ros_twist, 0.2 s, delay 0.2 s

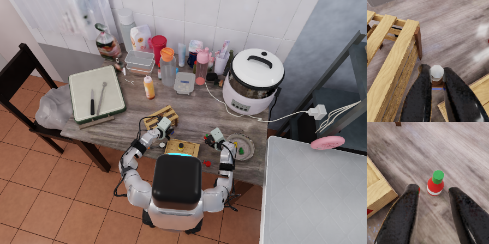R 382 -155 75, 63 50 -60, 62 -78 0, 32. L 417 63 103, 63 -51 -58, -63 -78 0, 14. Camera -176 -20 1191, 51 1 -86, 6 -100 2

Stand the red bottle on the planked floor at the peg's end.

right_twist: {linear: {x: 0.001, y: 0.000, z: 0.002}, angular: {x: 0.01, y: 0.00, z: -0.02}}
right_gripper: {position: 0.032}
left_twist: {linear: {x: 0.000, y: 0.000, z: 0.000}, angular: {x: 0.00, y: 0.00, z: 0.00}}
left_gripper: {position: 0.000}
